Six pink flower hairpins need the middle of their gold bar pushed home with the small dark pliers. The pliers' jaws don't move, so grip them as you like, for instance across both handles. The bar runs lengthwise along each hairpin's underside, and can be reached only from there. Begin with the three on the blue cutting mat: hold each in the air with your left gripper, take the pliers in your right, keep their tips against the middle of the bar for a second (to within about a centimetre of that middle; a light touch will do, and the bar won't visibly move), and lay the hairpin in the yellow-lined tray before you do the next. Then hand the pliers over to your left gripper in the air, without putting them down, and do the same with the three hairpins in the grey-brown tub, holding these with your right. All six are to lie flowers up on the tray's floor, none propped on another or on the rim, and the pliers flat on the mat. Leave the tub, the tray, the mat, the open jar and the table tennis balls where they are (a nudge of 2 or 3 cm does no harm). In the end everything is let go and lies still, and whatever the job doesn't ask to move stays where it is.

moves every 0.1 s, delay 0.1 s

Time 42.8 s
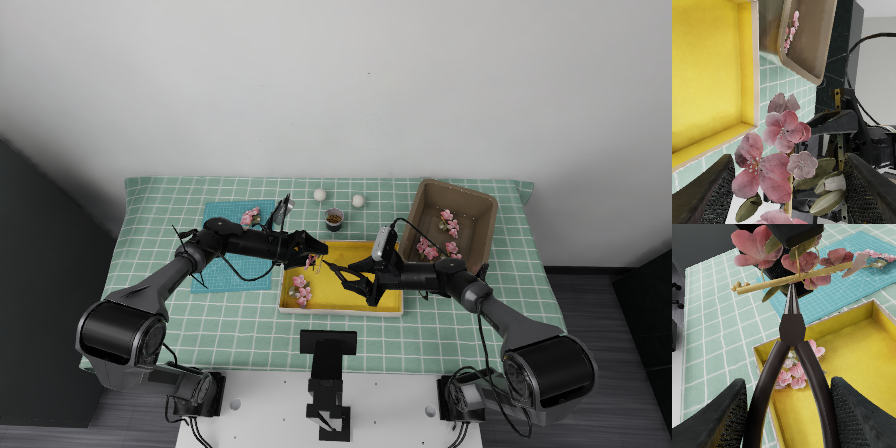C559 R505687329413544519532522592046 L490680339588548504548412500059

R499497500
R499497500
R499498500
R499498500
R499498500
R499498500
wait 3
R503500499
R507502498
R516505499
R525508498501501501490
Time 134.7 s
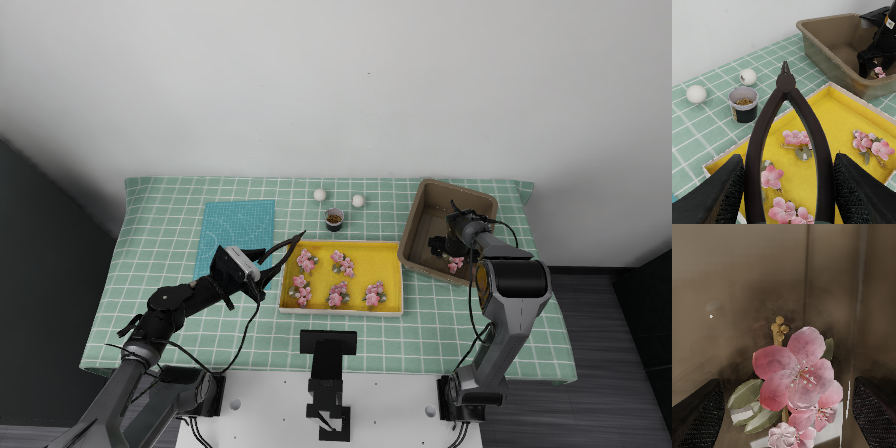C559 R581726359520598510594484470071 L464675334567542562569494428049

hold
hold
R500500500500500500475
R500500500500500500475
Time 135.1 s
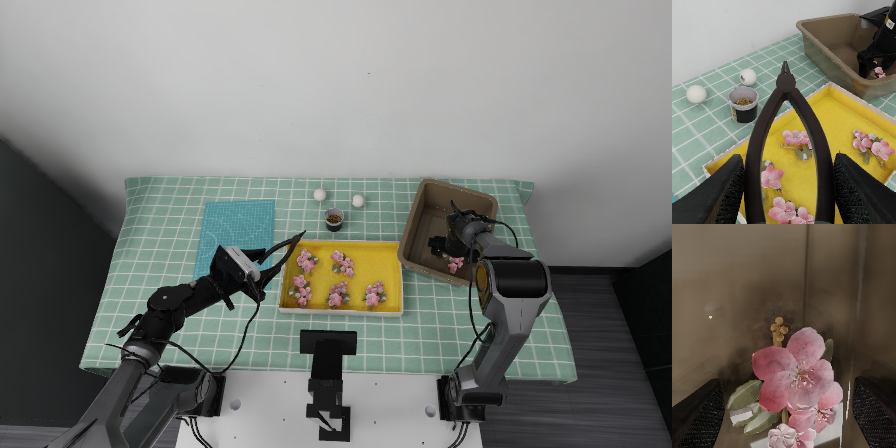C559 R581726360520597511594484470065 L464675334567542562569494428049

R500500500500500500486
R500500500500500500489
R500500500500500500489
R500500500500500500489
R500492500
R500485500
R500471500
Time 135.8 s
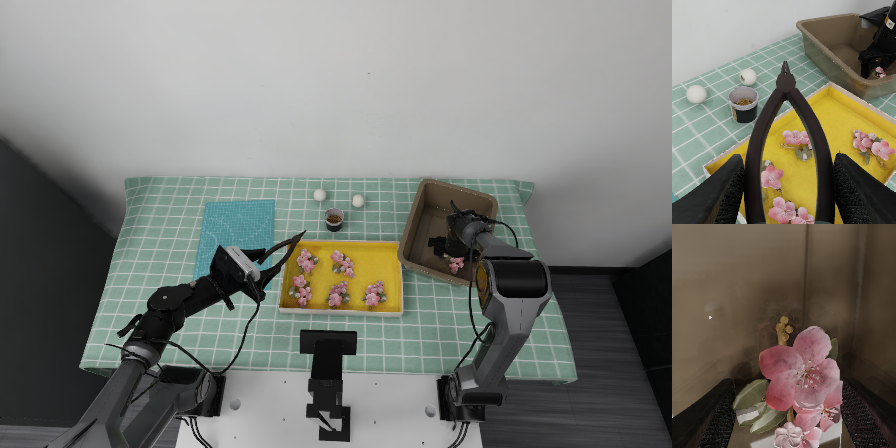C559 R581726359520597510594484470058 L464675334567542562569494428049

R499457501
R499455501
R492455497501499503490
R486456494500497506490
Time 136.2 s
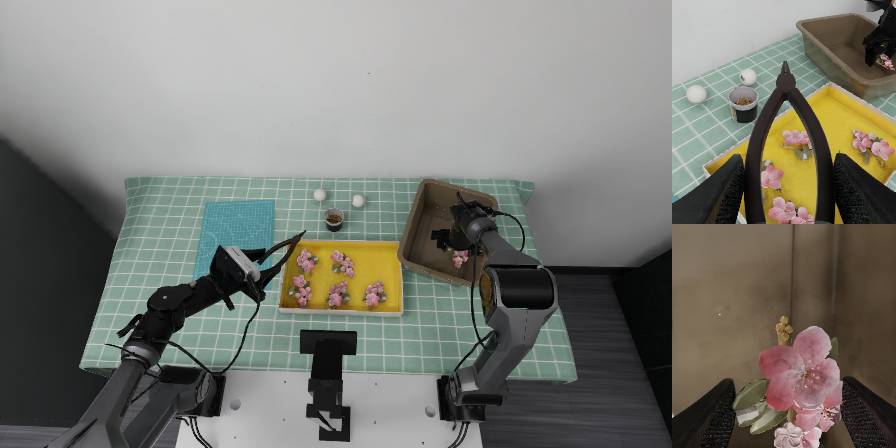C559 R581716360520597511594484470058 L464675334567542562569494428049

R485463494500497506490
R476470490501495510490
R468475486502493513490
R467479486502492513490
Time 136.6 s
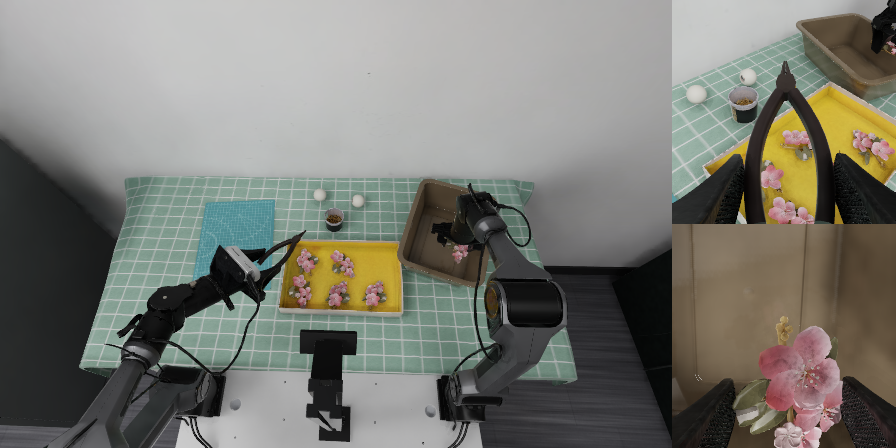C559 R577705358512598513596492472058 L464675334567542562569494428049

R463482483501491514490
R460483481501490515490
R462485482501491514490
R460484482502490515490
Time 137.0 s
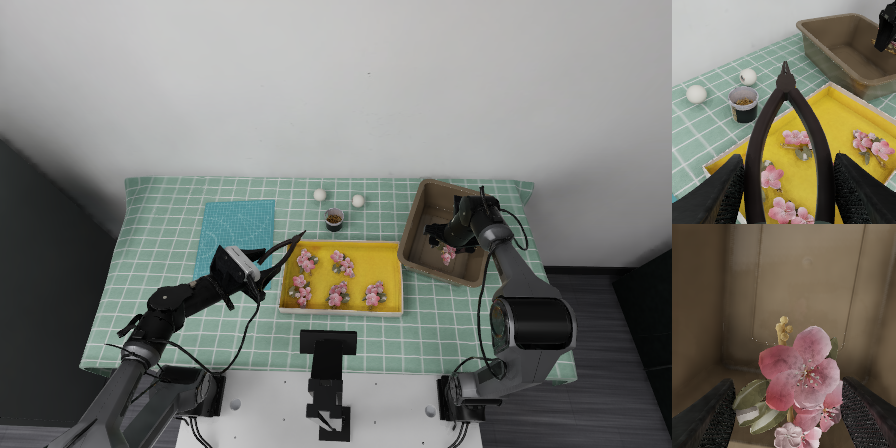C559 R567700354496599516597507479058 L464675334567542562569494428049

R458483481503489516490
R462484482502490514490
R460483482503490515490
R458482480503489516490
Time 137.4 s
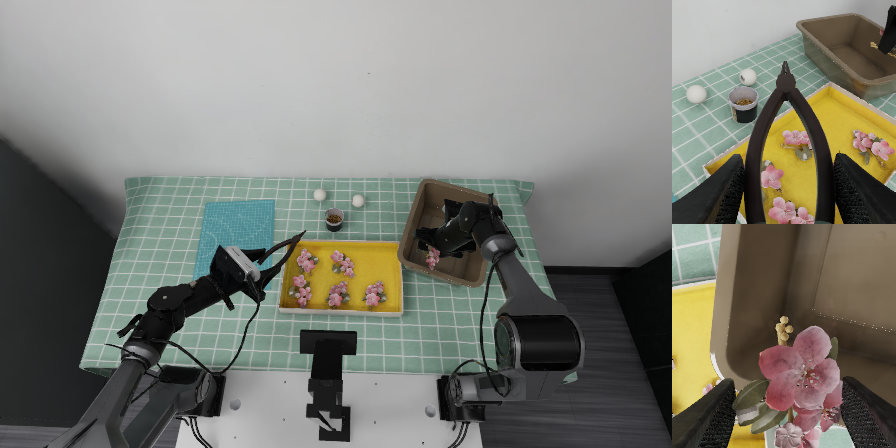C559 R556697349480596518597523488058 L464675334567542562569494428049

R463484482503490514490
R462483481503489516490 L503501497500503500490
R459482480503489517490 L506502494500505500490
R464484482503490515490 L506502494500506500490
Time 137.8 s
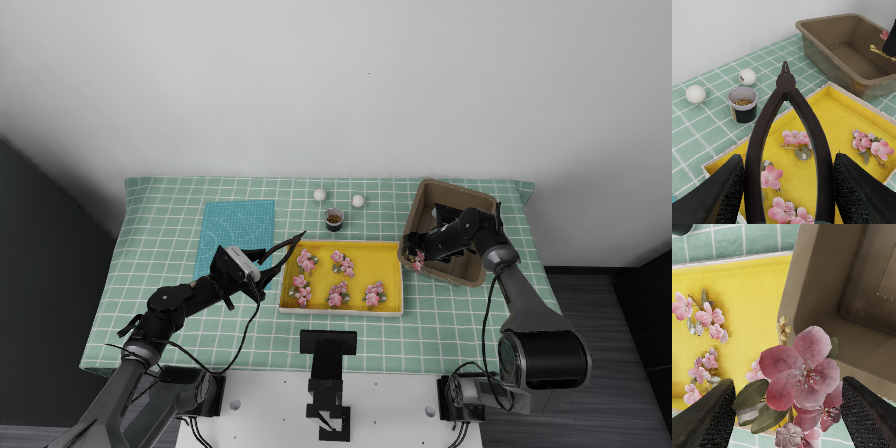C559 R545693345463591519592538497058 L464675334568541561569494428049

R463483482503489516490 L512504487500511500490
R460481480503489518490 L517506481499516501490
R466483483503490515490 L515505483499514501490
R464482482503490517490 L517505479500516501490
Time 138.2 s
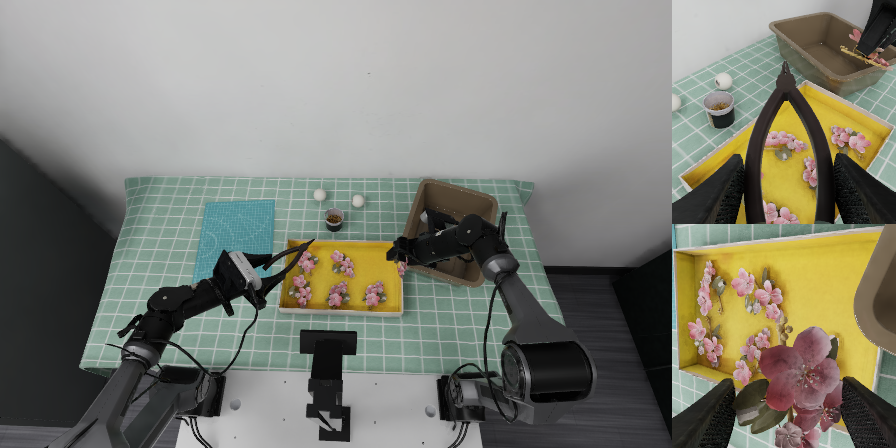C559 R534689341447583518585553505058 L468675329574540553560495420049

R461481481503490519490 L519507476499518500490
R469484484503492515490 L515506481499515500490
R467483484503492517490 L511506484499512500490
R466482485503492519490 L508505488499509500490
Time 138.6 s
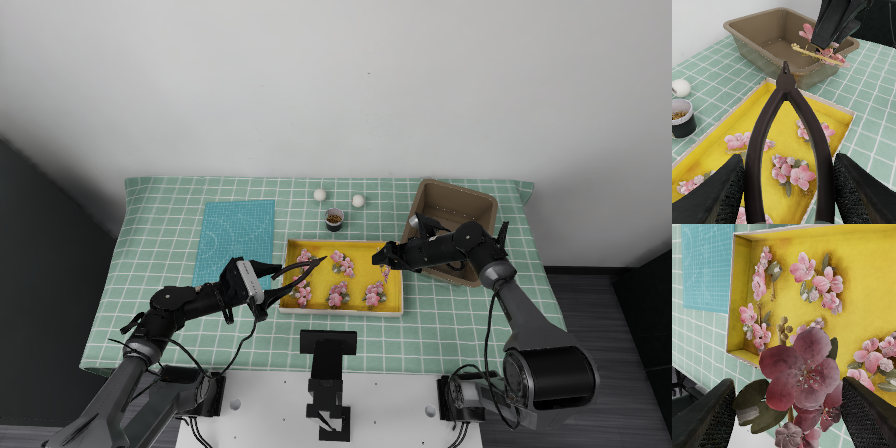C559 R525686337433573516575566512058 L472675323582540541547496412049

R471483487503493517490 L506504491499507500490
R473483489503495517490 L504504494498505500490
R474484490502495517490 L502504496498503500490
R475484490502496516490 L502504498
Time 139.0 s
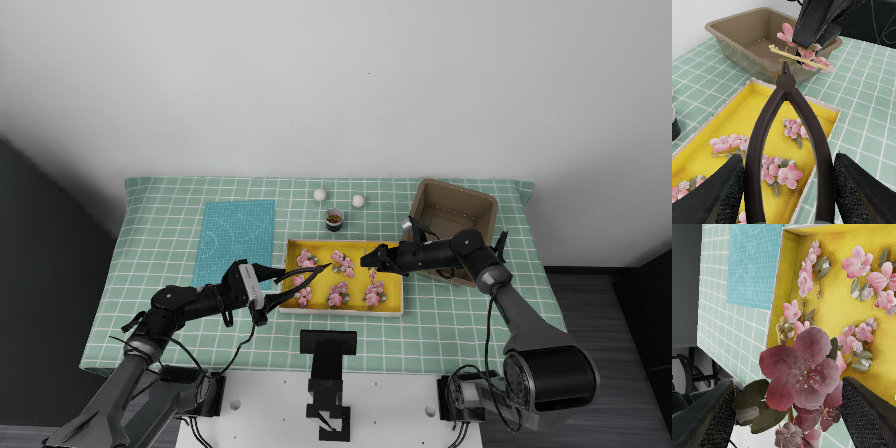C559 R517684334422560515562577516058 L474676320584540537542496409049

R481486493502496513490 L501504499
R483489494501497512490 L501504499
R484490495501497511490 L501503499
R484491495501497511490
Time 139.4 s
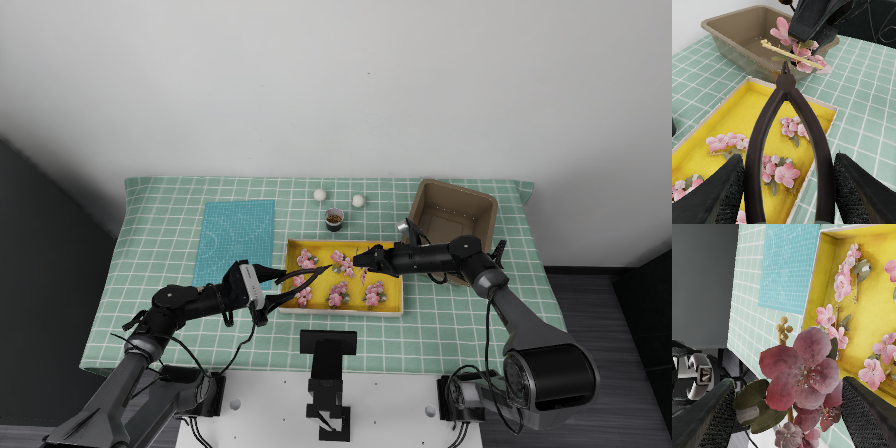C559 R512681334415550516552583517058 L474676320584540535541495409049

R484491495501498511490
R486491495501498511490
R486491496501498511490
R487491497501498511490
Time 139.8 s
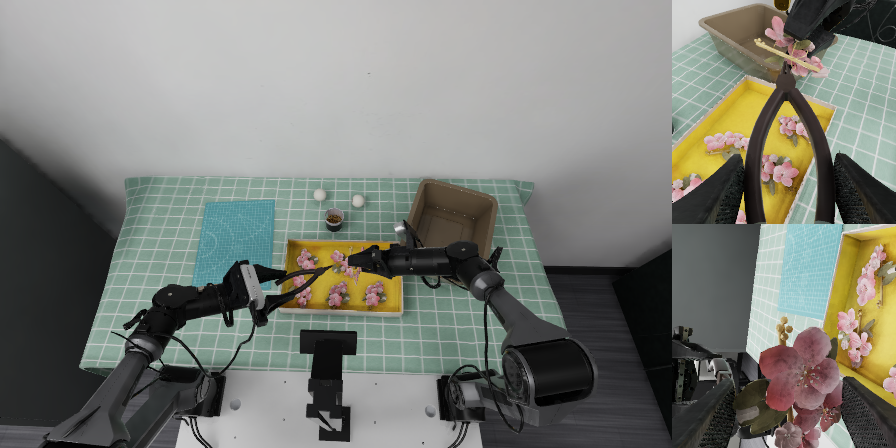C559 R509680333411542517545588517058 L474677320584541535540495409049

R489491497501498508490
R492492496501498506490
R494492495501497504490
R494493495501497503490
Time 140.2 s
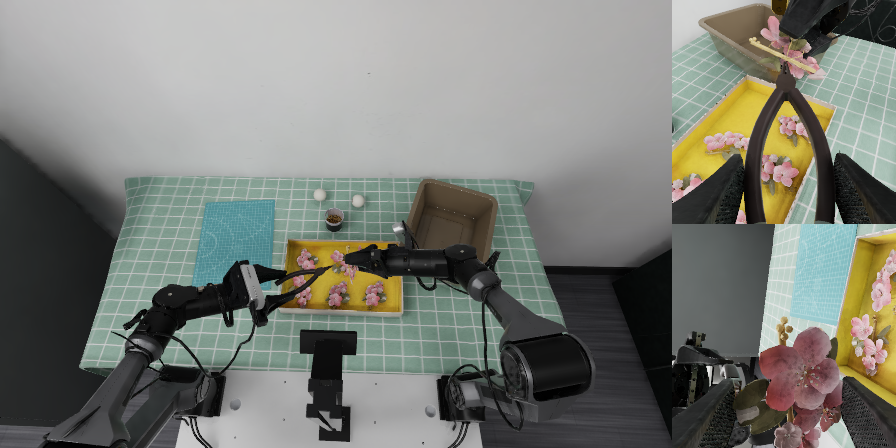C559 R507680334409537518540590517058 L474677320584541535540495409049

R494493495501497503490
R494493495501497503490
R496494497501497503490
R497495498501498502490
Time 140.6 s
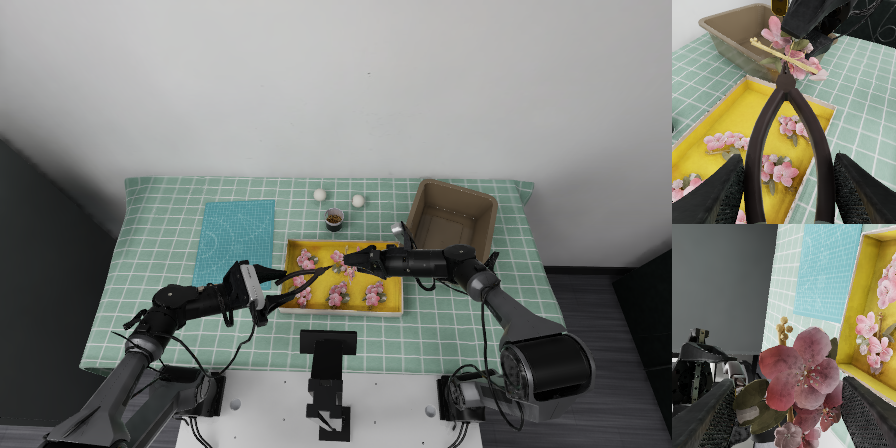C559 R506679333408536516538591518058 L474677320584541535540495409049

R498497499
R499498501
hold
hold
hold
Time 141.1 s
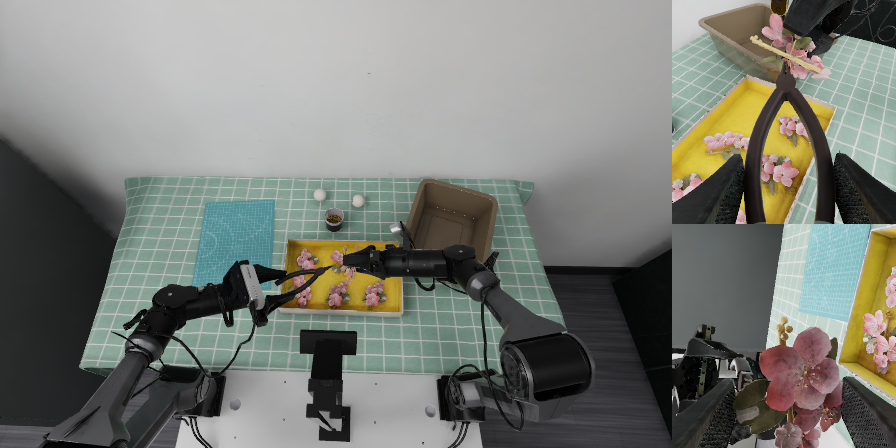C559 R506678333408535516537591519058 L474677320584541535540495409049

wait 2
L502501501
L504503503
L508505506
L509506510
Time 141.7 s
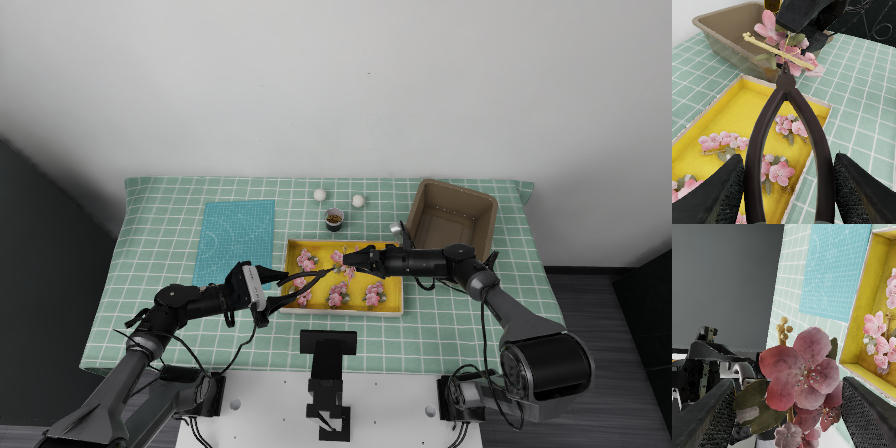C559 R506678333408535516537591519058 L475677319585541533538494408049

L508504510
L507502509
L506501508
L506501508
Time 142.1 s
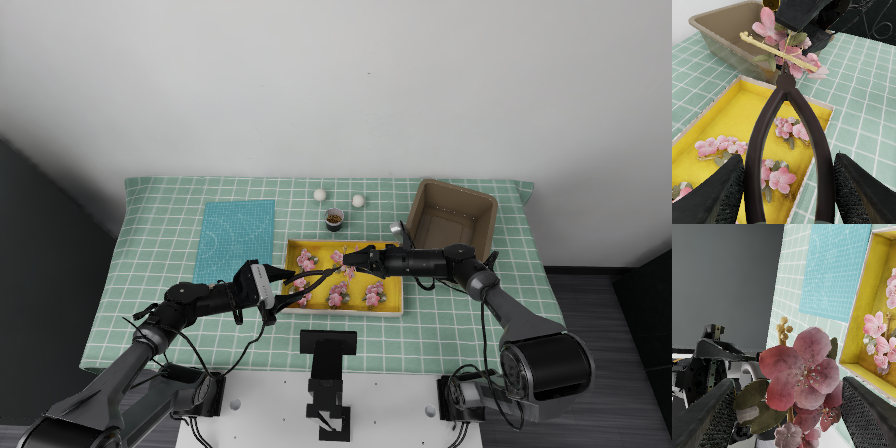C559 R506678333408535516537591519058 L478679321585541532538495408049

L507499507
L507497506
L505495506
L504494506
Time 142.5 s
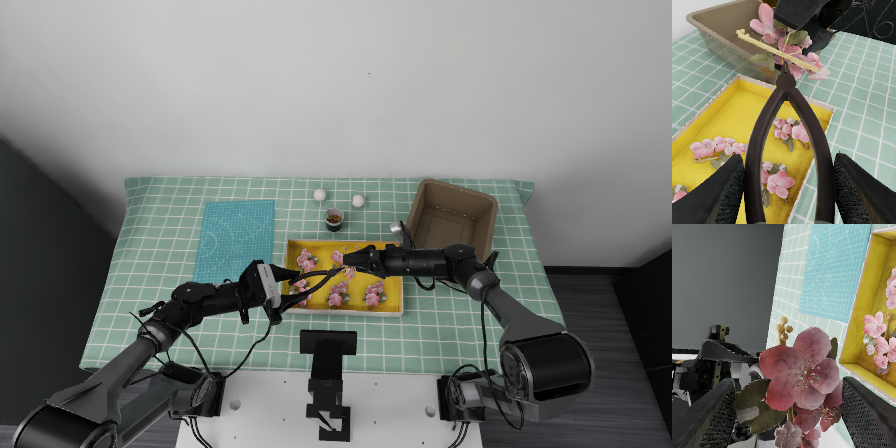C559 R506678333408535516537591519058 L481681321585542533539494408049

L503493505
L503493505
L503492504
L502492504
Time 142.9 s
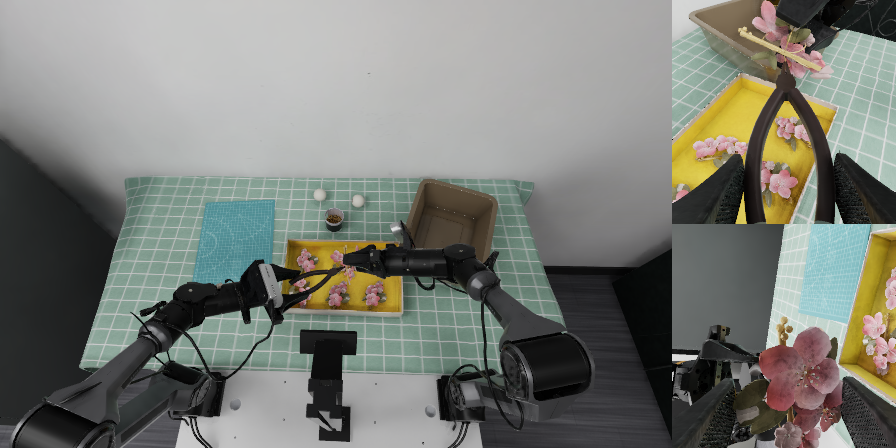C559 R506678333408535516538591519058 L481681322584543534539495408049

L502492504
L502493503
L502495502
R500501498 L501496502
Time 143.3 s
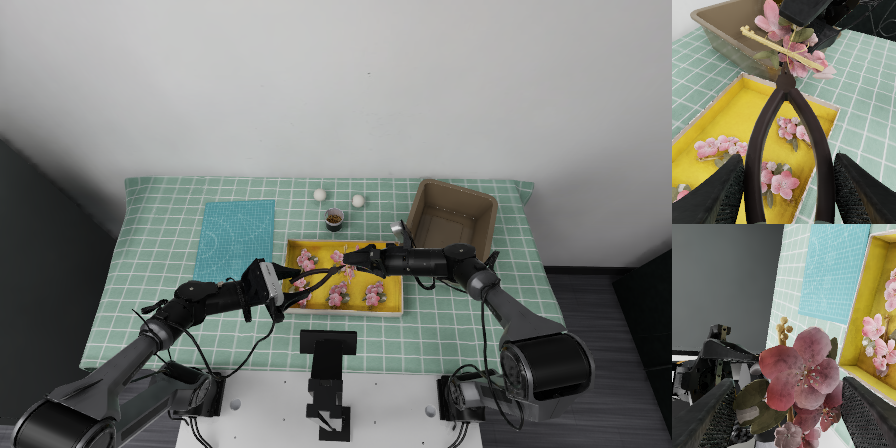C559 R506678333408535517538591519058 L481681323584543534540494408049

R500501498 L501496501
R500501498 L501496501
R499501498 L501496500
R499501498 L501497500
R500501498 L501497500
R500501498 L501497500
R500501498 L501497500
R500501498 L501498500
R499501498 L501498500
R499501498 L501498500
R500501498
R500501498
R499501498
R499501498
R499501498
R500501498 L496500499
R499501498 L492501499
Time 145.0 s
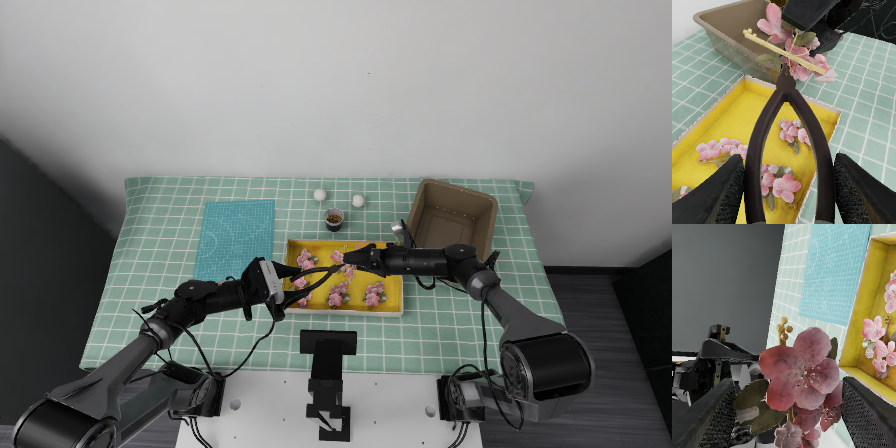C559 R506678334408535517538591519058 L481680323584542534540494409049

R499501498 L488503498
L486507496
R501500502 L485510495500501503490
R503500505 L485513494500501504490
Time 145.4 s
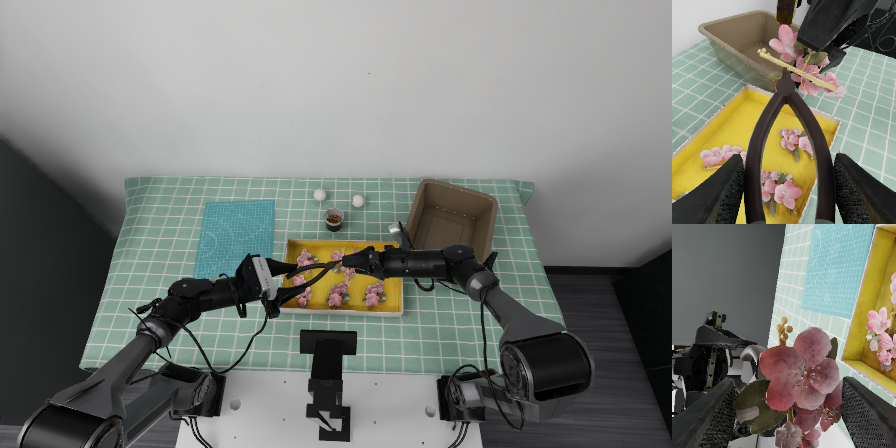C559 R505678332407534514537591519058 L479677324586538534540492409049

R503500507 L486516494499500505490
R503500506 L486518494499500506490
R503500506 L485520494498499506490
R502499505 L485521494498500506490
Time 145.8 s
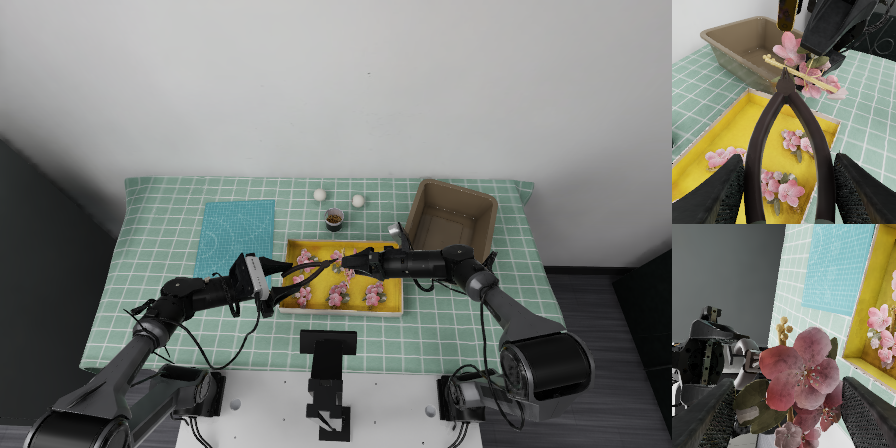C559 R505678331407534514536591519058 L477676324587537534539493408049

R502499505 L488521494498500505490
R502499504 L491520493497500505490
R501500504 L493520493497499505490
R501499503 L494520494496499505490
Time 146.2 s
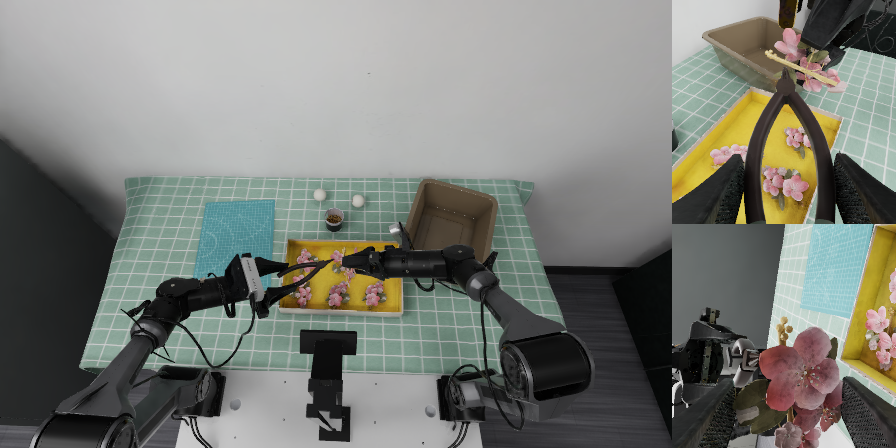C559 R505678332407535514537591519058 L475676324587536534539495408049

R500499502 L494520495496499505490
L494519495496499505490
L494516496497499505490
L495511499498499504490
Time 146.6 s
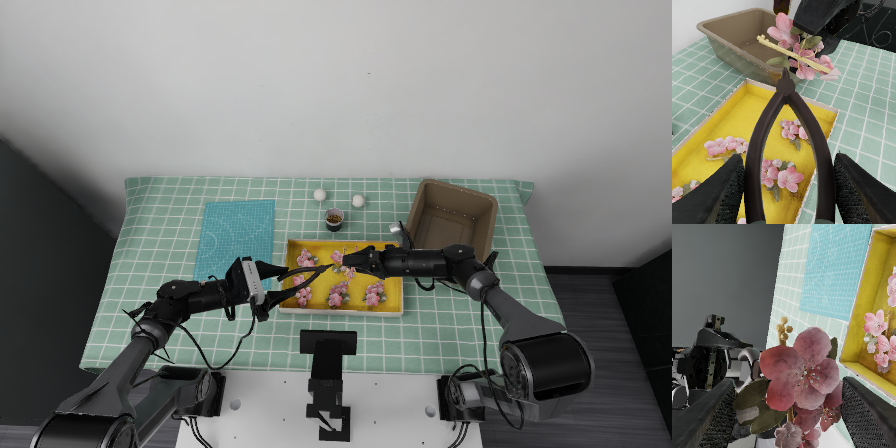C559 R506678332407535515537591519058 L474679323586539533538494408049

L497506501
L499502501
hold
hold
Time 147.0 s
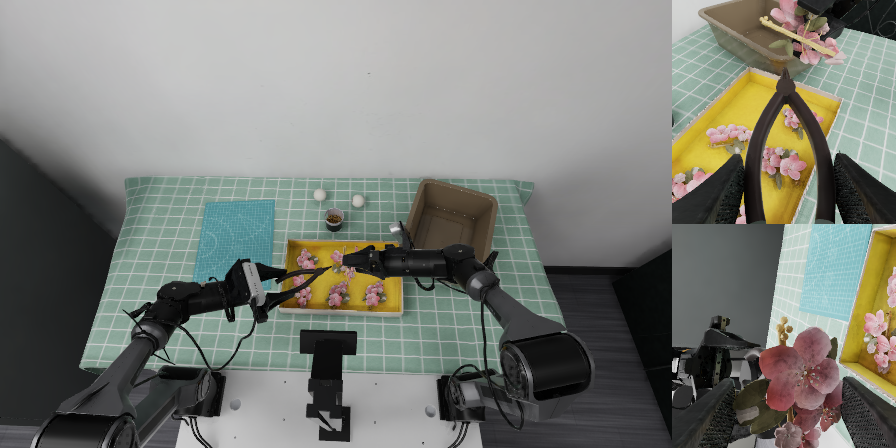C559 R506678332408535515537591519058 L473681323585542533539494408049

hold
hold
L503498500
L505496500
L510493500
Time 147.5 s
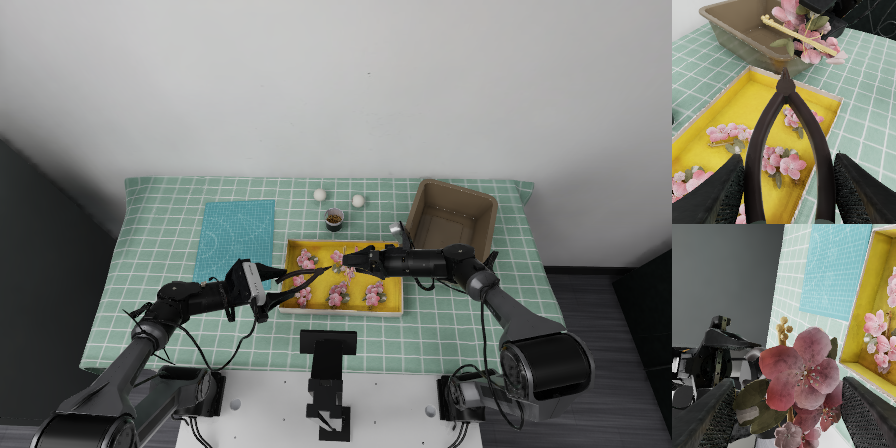C559 R506678332408535515537591519058 L473682323584542533540493408049

L515488502
L515487503
L512487504
L510489504502498498490
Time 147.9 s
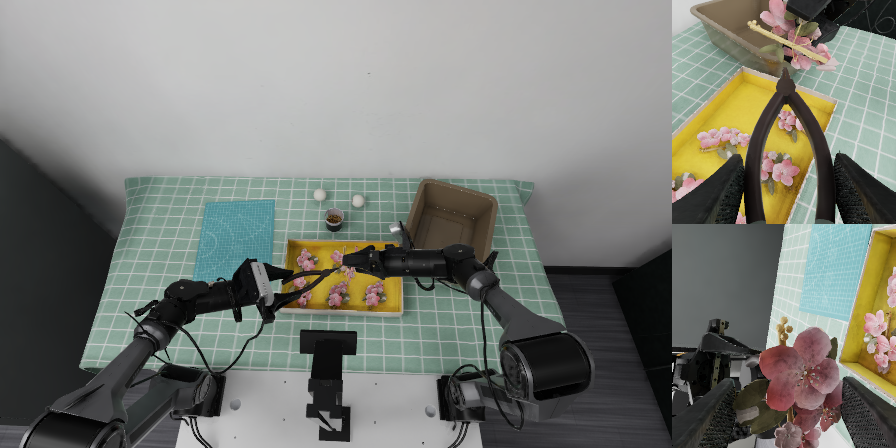C559 R506678332408535515537591519058 L477681322584544532539493408049

L507490504502499498490
L507491504
L508490504
L508492503
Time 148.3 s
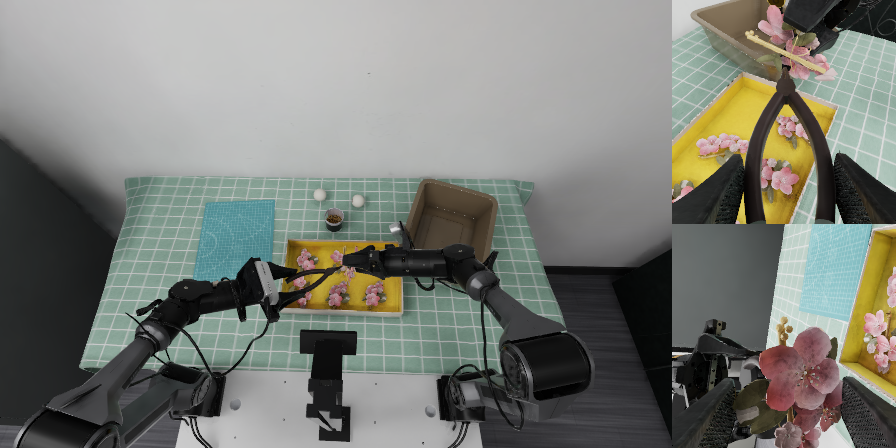C559 R506678332408535515537591519058 L479679322584543533539494408049

L507493504
L504494504
L503494503
L503493503
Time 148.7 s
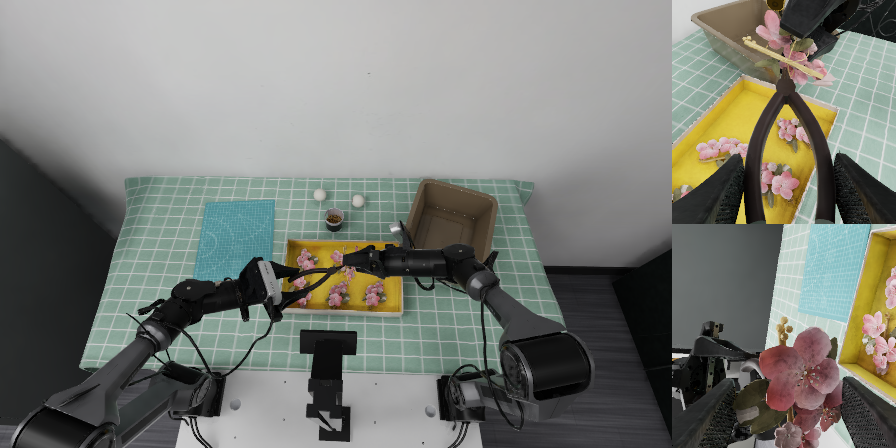C559 R506678333408535516538591519058 L480679322584543534539495408049

L503493503
L503494503
L503494502
R500500498 L503496501
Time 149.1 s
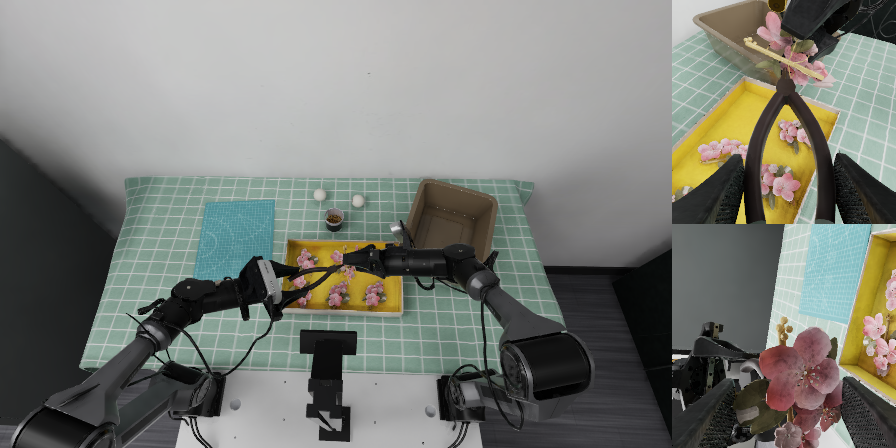C559 R506678333408535516538591519058 L481679323584543534540495408049

R500500498 L503497500
R500500498 L502497500
R499500497 L502497499
R499501497 L501497499
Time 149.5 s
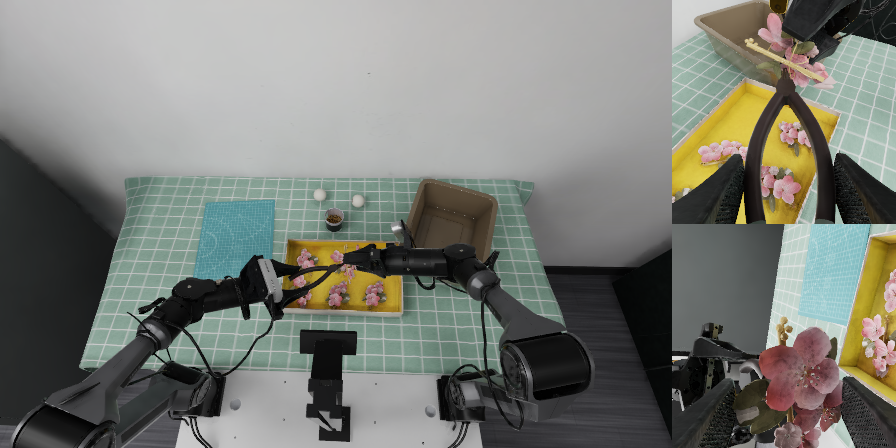C559 R506678334408535517538591518058 L481678323584542534540494409049

R499500497 L501498499
R499500497 L501498499
R499501498 L501498499
R499500498 L501498499
R499500498 L501498499
R499500498 L501498499
R499500498 L501498499
R499500498
hold
R499500498
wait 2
L496500499
L491501499
L482505501499498500490
L473510502499497502490
R502501502 L470518511496491505490
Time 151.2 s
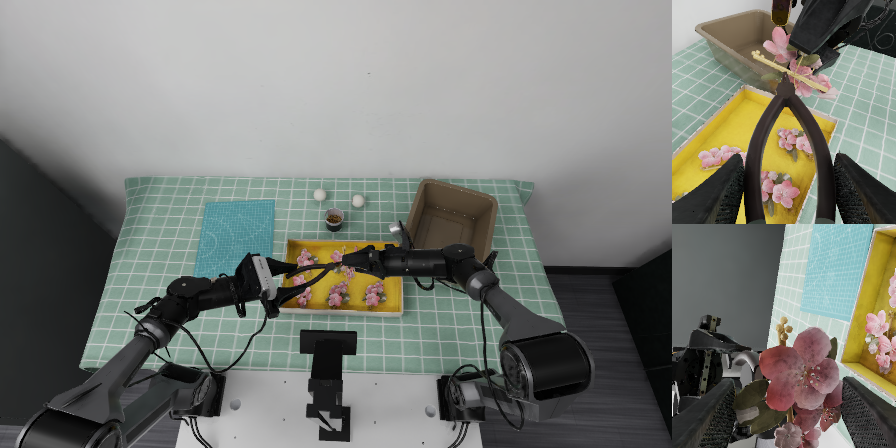C559 R505678332407534515537591519058 L479676324586539534540492409049

R503501505 L470526518493486508490
R503504504501501498490 L473530525489481509490
R502507502502498495490 L473532531487477509490
R502516500503494490490 L471532535487474509490
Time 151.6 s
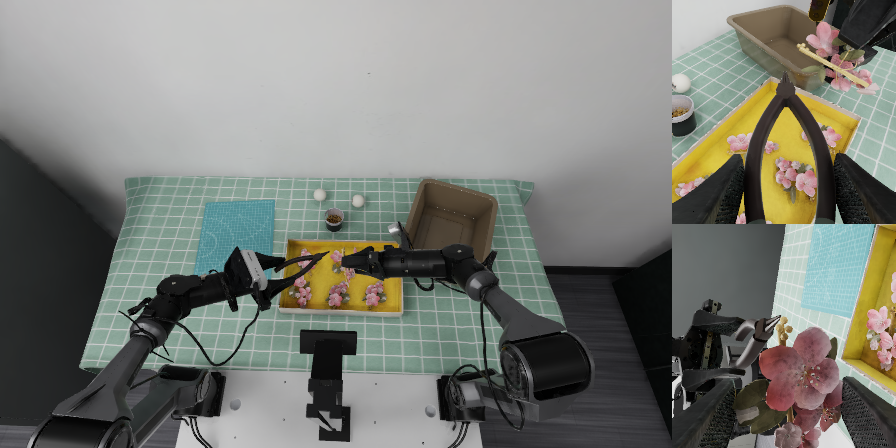C559 R505678331407535513537591519058 L472677330580542542551490414049

R502522499505491486490 L470531536488473508490
R503527500506489482490 L468530535489473508490
R505529502507488480490 L467528534489472507490
R508530505508487480490 L466526532490472506490
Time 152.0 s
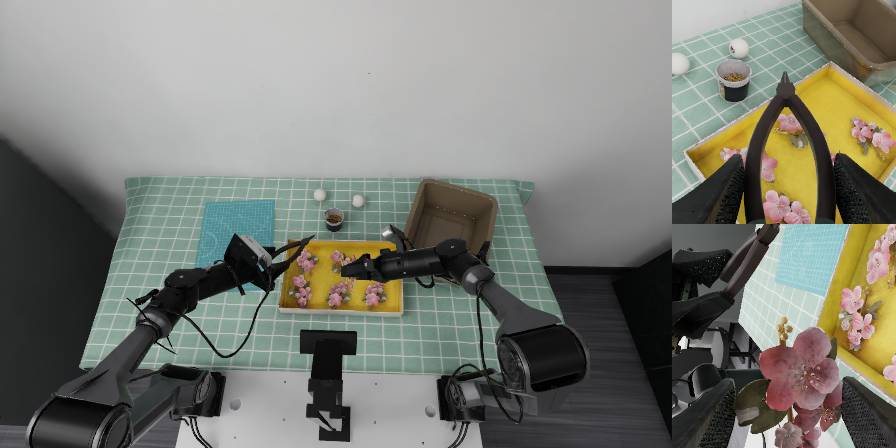C559 R506685329412548504547584528058 L466684341566552555571483431049

R509530507509487480490 L464526531491471506490
R511529509510488480490 L463527529491471506490
R512528511510488480490 L462526527492471507490
R513526515511488480490 L460526525493471507490
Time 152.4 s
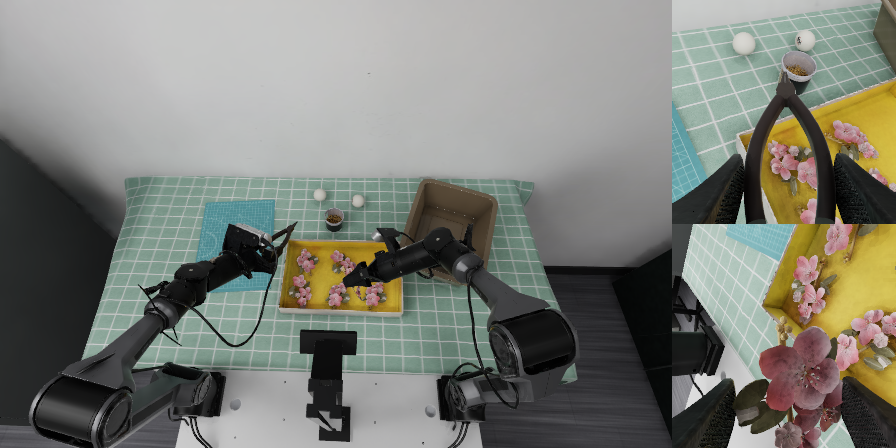C559 R508694329425566494558569543058 L459689351548558566587480455049

R514524518512488481490 L459526523493471507490
R514522521513488481490 L458526521494472507490
R514521523514488482490 L458526518495472508490
R514519526514489482490 L457525516496472509490
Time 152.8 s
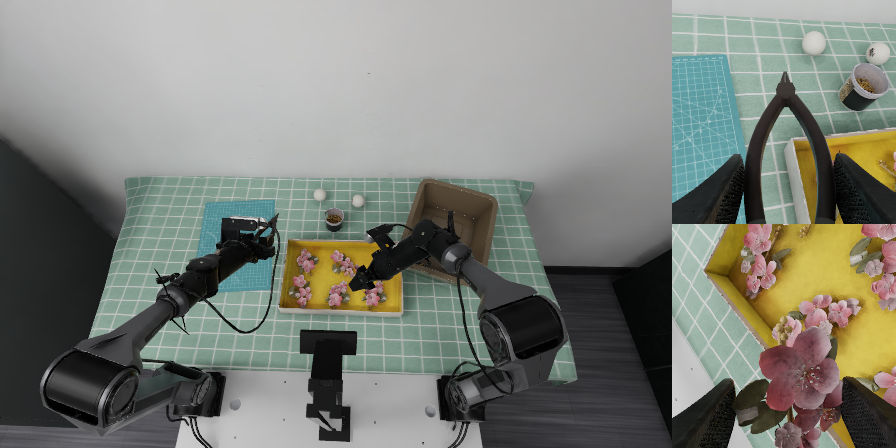C559 R513702331443581489562551560058 L451694359527564572596479483049

R514518528515489482490 L457525514498472510490
R514515531516489483490 L456521514500472511490
R513513533516488483490 L456518513501473512490
R512510536517488484490 L456516510502473513490
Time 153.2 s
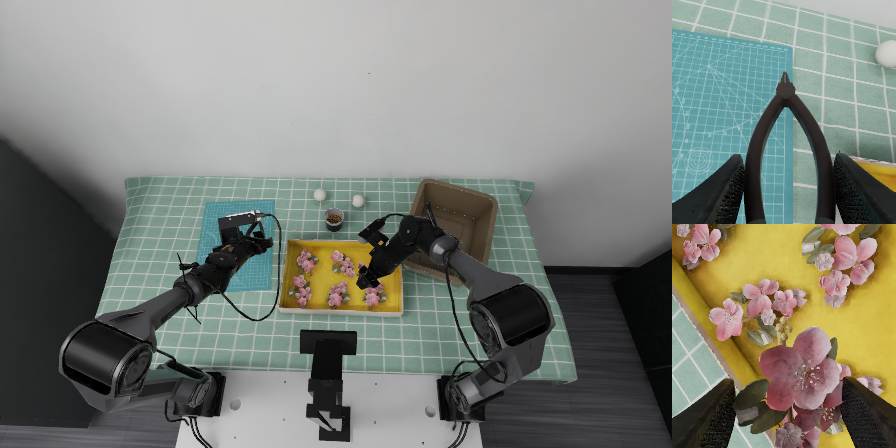C559 R518708337462592493559530575058 L443701364504568573598483510049

R510508537517488485490 L456515507503473513490
R508506539518488485490 L456513505505473514490
R507504540518488486490 L457510504506473515490
R504509538516489488490 L459508502508475516490
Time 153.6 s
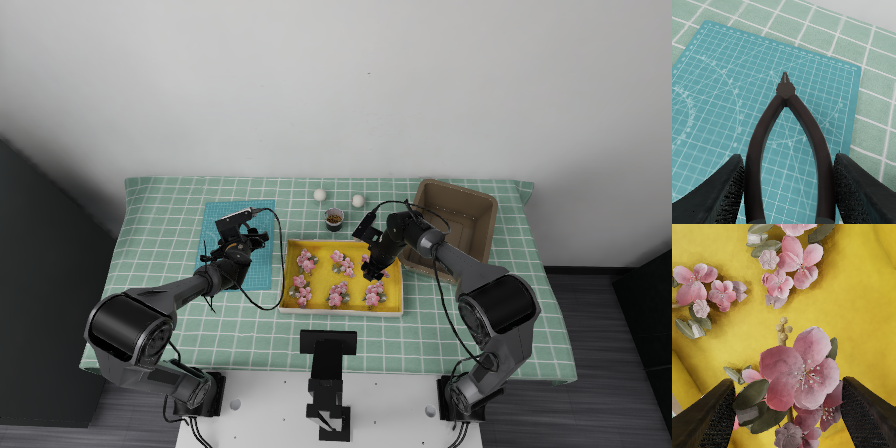C559 R522711346481598502550508586058 L434707367479567571593491536049

R503515534515491490490 L462506500509477517490
R500525524511494494490 L467513498509481515490
R499531516508497498490 L472518498508486514490
R498524510505499500490 L478512499507491511490
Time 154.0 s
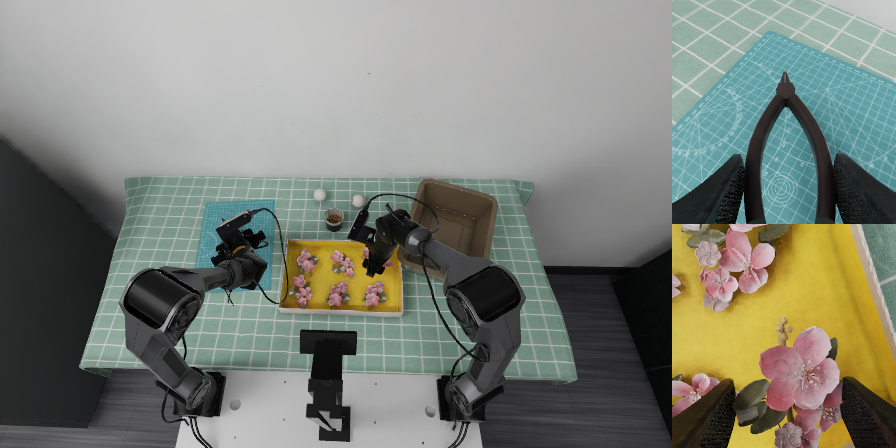C559 R524717353492599512540492591058 L426713368456560567582497557049

R499520507504500501490 L484509500505496510490
R498517506504500501490 L487508501504499509490
R498513506504500502490 L488503501504500508490
R498509505503500502490 L489497501504501508490
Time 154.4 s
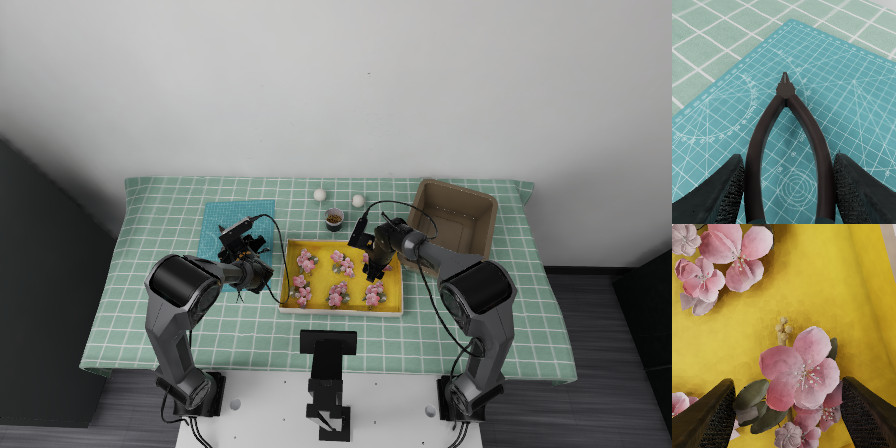C559 R525724353493599513539491592058 L424720368450558565579498562049

R497504506503500502490 L488492500504501508490
R497502507503501502490 L488492500503501508490
R497501507503501501490 L488495499503501508490
R497501506503501501490 L488499499503501508490
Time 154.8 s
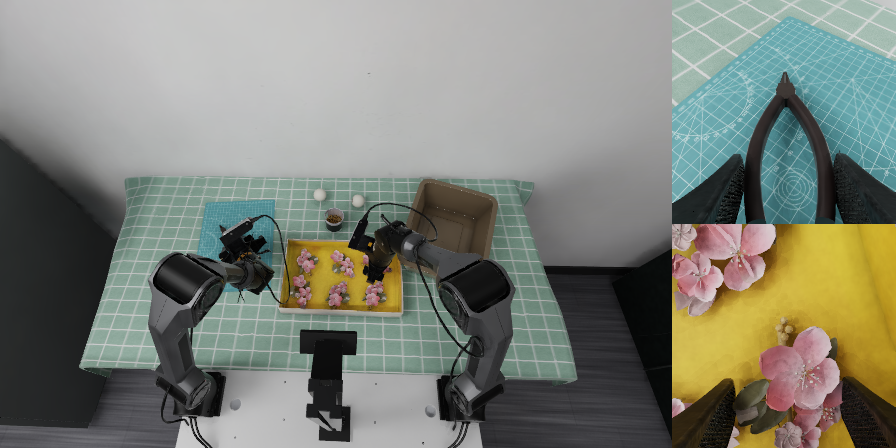C559 R525726353493599513539491592058 L424721368451557566579498561049

R497501506503500502514 L489504499502500507490
R497500506503500502513 L490506498502500506490
R498500505502500501509 L490505498502500506490
R500501503 L491503499502500506490
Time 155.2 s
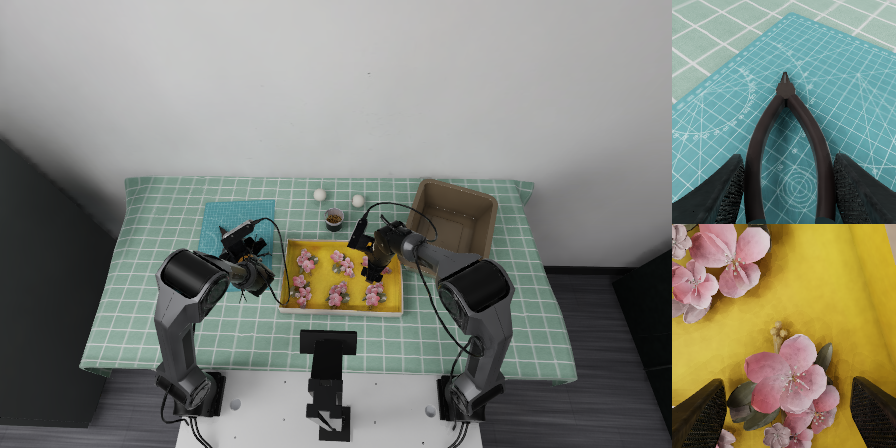C559 R524726354492599515539489591069 L424724368450556566579499561049

L491502499502501506490
L492503499502501505490
L492505498501501505490
L492504497501501505490
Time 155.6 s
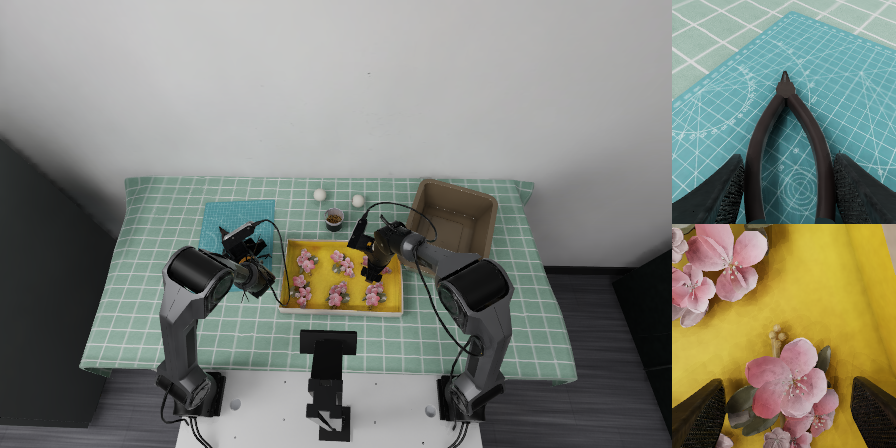C559 R524726354492598515540489591069 L423725369449554567579499561049

L493503497500501504490
L493502496500500504490
L493502496499500504490
L493502496499501504490
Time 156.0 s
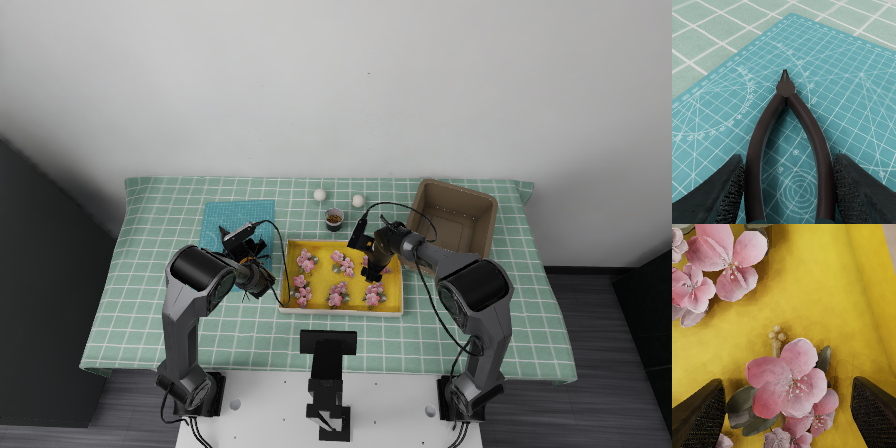C559 R524726354492598515540489591069 L423726369449553568579499561049

L493502496499501504520
L494502496499500503520
L495500497500500502514
L497497500
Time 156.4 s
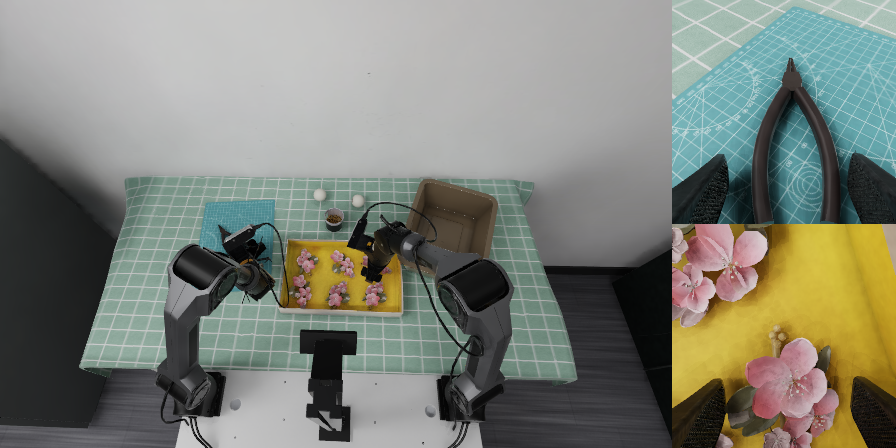C559 R524726354492598515540489591069 L422727367448553567580502561067

L498496501
L499496502
L499497501
L500498501
